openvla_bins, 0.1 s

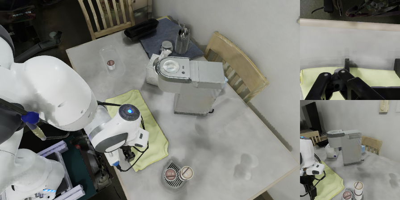R -124 238 881, -17 59 79, -52 -74 44, 74. Camera 888, 0 -52 -86

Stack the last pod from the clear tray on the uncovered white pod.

130 127 129 128 128 128 212
